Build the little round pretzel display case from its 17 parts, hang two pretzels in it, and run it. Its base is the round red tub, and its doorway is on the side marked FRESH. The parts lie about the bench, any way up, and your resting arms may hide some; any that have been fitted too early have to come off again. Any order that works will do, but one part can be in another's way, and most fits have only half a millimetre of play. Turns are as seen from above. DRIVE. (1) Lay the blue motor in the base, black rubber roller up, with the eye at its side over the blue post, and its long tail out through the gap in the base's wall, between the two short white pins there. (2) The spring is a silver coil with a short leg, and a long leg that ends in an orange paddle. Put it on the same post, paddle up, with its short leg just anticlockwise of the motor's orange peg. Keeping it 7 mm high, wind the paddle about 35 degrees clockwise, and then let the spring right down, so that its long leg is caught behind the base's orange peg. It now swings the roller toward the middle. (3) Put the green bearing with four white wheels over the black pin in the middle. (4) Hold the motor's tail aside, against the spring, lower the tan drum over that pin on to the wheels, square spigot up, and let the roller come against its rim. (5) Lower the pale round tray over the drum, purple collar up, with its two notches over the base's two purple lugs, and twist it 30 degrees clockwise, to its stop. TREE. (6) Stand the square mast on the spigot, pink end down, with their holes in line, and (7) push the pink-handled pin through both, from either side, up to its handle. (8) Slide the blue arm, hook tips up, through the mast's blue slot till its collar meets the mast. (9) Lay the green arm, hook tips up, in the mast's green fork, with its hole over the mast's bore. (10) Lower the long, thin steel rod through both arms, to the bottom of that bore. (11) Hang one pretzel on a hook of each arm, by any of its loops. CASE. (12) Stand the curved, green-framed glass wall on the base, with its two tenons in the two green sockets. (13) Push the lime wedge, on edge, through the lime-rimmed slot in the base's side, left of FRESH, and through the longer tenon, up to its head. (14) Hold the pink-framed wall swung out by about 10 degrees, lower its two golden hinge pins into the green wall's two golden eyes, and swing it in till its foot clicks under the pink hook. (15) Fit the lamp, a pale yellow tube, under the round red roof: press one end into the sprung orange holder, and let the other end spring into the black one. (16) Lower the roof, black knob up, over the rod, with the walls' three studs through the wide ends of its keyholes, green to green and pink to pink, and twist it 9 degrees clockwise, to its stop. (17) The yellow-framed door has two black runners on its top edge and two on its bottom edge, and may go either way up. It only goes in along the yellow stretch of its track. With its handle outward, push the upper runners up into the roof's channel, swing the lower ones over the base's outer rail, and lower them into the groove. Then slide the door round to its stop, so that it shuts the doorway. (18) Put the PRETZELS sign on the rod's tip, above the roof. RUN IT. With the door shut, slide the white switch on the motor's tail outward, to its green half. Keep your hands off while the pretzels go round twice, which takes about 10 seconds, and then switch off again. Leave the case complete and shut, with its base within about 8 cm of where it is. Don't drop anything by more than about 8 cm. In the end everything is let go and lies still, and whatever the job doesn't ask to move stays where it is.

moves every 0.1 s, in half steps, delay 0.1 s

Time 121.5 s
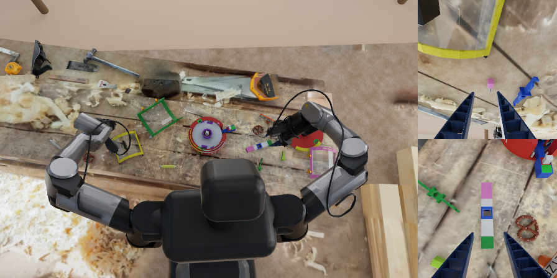C573 R574808338451586485468499595045e618712294 L381807351479593529420500440033e395705275

R502502498
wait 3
R492524495e496512504
R473566490498500496500e489534513
R465576483e485542515
R475540488e491524507
R492510495
hold
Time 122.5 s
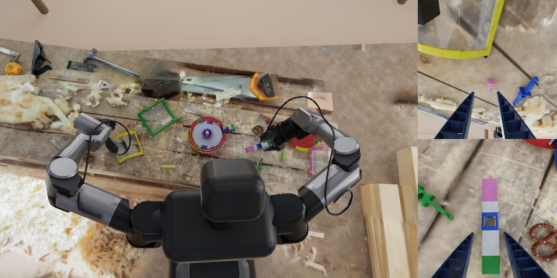C573 R570819335452586484468500595045e616718296 L381807351479593529420500440033e395705275

hold
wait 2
R498500502500502500460
R500500502500502500460
R500500500500500500469
R500500500500500500479
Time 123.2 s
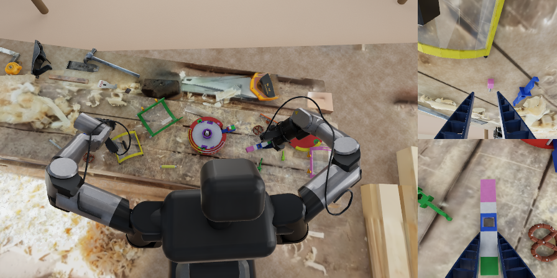C573 R570819335452586484469500595022e617717296 L381807351479593529420500440033e395705275

R500500500500500500479
R500500500500500500479
R500482500
R500464500
R500452502
R500452504
R500470504
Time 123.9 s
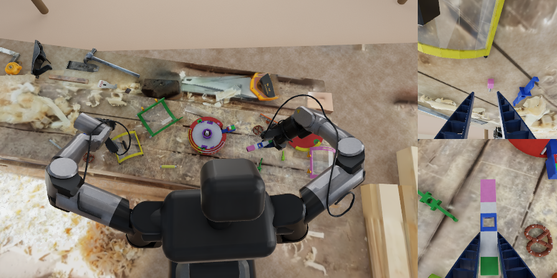C573 R570813335452586484469501595022e618714294 L381807351479593529420500440033e395705275

R500490504
hold
hold
R496498504506494500490e500498500
R479498511518478501490e500498500
R458494523536456503490e498500502
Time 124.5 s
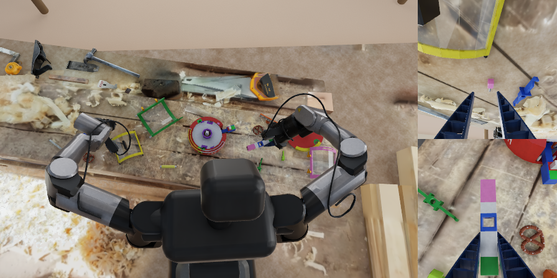C573 R569810336452587484467499594022e618712294 L381807351479593529420500440033e395705275

R431484535552438504490e496500504
R407470541566424505490e496498506
R383450544576412507490e496498506
R365428542583406510490e493498508
R351408533589408512490e494498506
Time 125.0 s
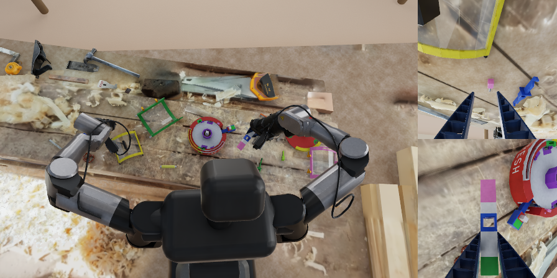C573 R548803346454588506419455537022e618712295 L381807351479593529420500440033e395705275

R350394517589412512490e496498506
R358386498583420512490e496498506
R379392485573434513490e496498504
R409412477555450510490e498500502
R447446482534470506490e498500502
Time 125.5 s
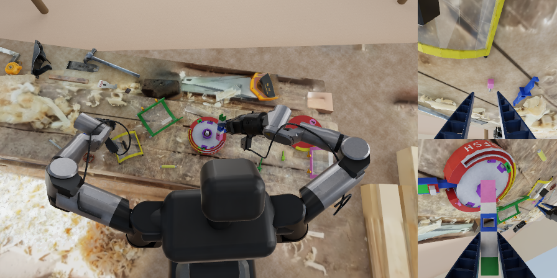C573 R515777349433570526431456442022e617711296 L381807351479593529420500440033e395705275

R477478490514488503490e500500500
R494496498
hold
hold
hold
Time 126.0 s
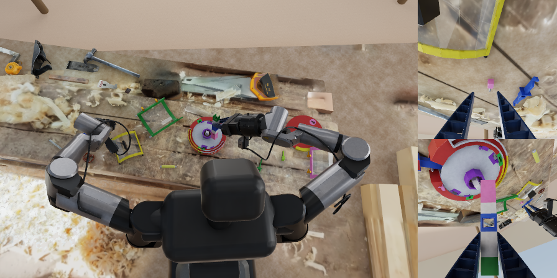C573 R510772347430566527438462432022e616711296 L381807351479593529420500440033e395705275

R496500500502498502490e498500502
R486506503512490503490e493498508
R476514504524482502490e487496513
R470516504534474502490e483494519
R468518500540470503490e478492521
R476520498542470501490e478490521
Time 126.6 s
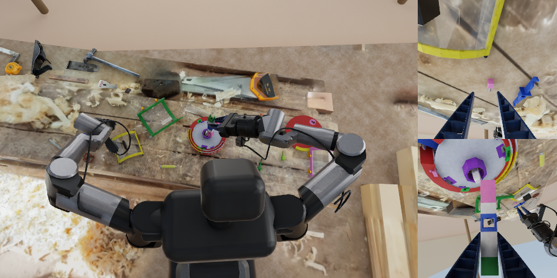C573 R504774348424558529450475417022e614710299 L381807351479593529420500440033e395705275

R482520495540472499490e481488519
R490514495532478500490e483490515
R494510496520486499490e489492509
R500506498508494499490e496496504
R500500500e496496502
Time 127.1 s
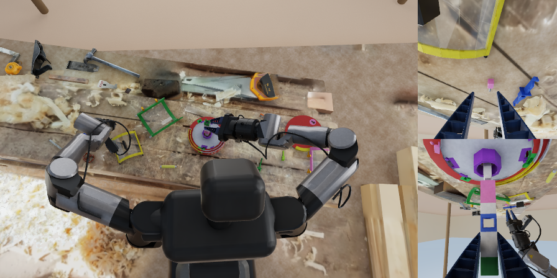C573 R501777347418550528467500405022e610709302 L381807351479593529420500440033e395705275

hold
hold
hold
hold
R500506500
R500510500498500500490
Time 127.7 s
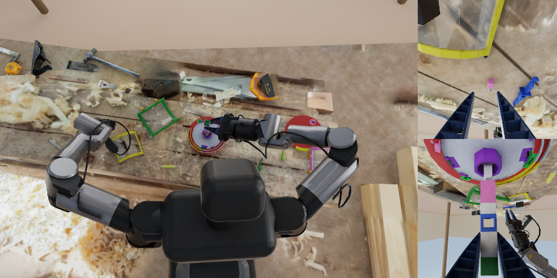C573 R501777347418550528468501405022e610708302 L381807351479593529420500440033e395705275

R498512500
R500512502
R500514500
R500518500
R500520500
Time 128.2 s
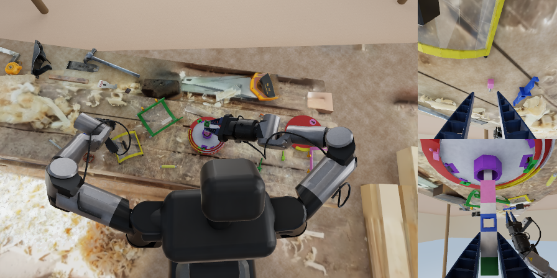C573 R501780347418550528468500405022e609710303 L381807351479593529420500440033e395705275

R500520500
R500512500
R500510500
R500510500
R500512500
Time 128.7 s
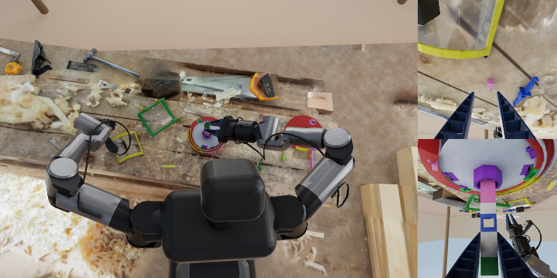C573 R501784347418550528468499405022e609713303 L381807351479593529420500440033e395705275

R500512500
R500512500
R500514500
R500508500
hold
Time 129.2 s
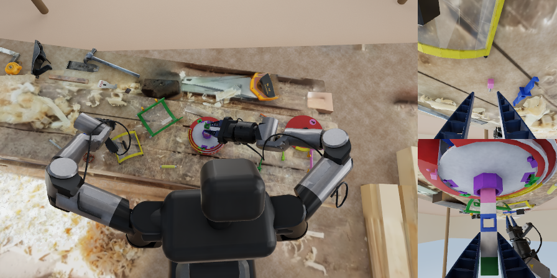C573 R501787347418550528468500405022e609716303 L381807351479593529420500440033e395705275

hold
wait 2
L492508503500502500500
L485516509500504500500
L483520509
L487518507500504500500
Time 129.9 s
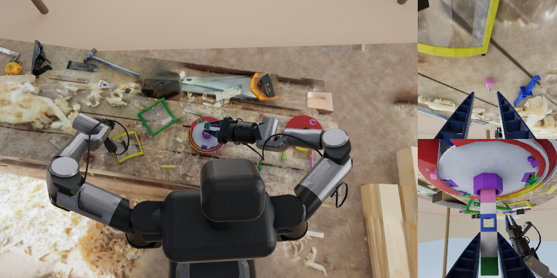C573 R501787347418550528468500405022e609716303 L379809353479593529419500442033e395706276

L488516505
L490514505
L494510504
L498510504
L498512506500502500500
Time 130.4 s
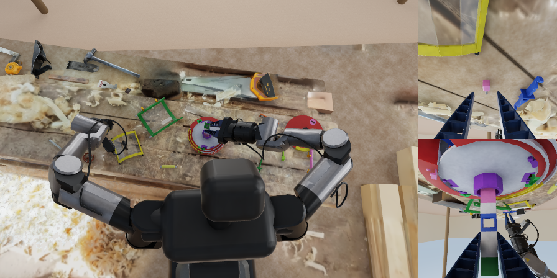C573 R501787347418550528468500405022e609716303 L376812354480593530418500443033e396709278

L498512506
L496510504
L498510504
L498510504
L498508504
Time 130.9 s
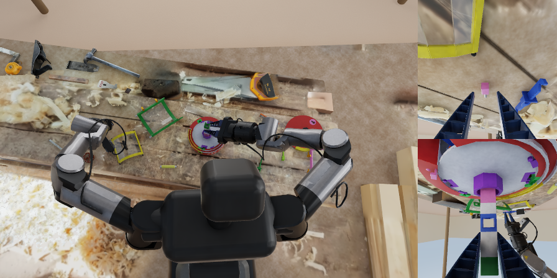C573 R501787347418550528468500405022e609716303 L375814355480593530417500444033e396711279

L500506504
L500506504
L502508504
L500508502
L500508504
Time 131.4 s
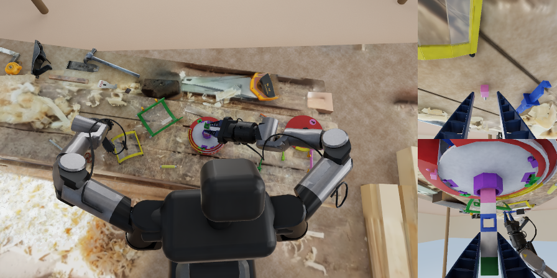C573 R501787347418550528468500405022e609716303 L374816355480593530417500444033e397712280

L500508504
L502508504
L500508502
L500508504
L500508504
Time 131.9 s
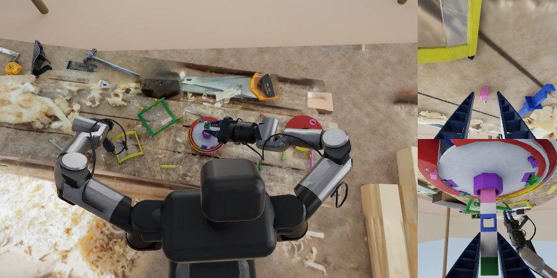C573 R501787347418550528468500405022e609716303 L374818356480593530417500444033e397714281

L502504502
hold
hold
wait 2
L502500500500502500467
L500500500500502500467
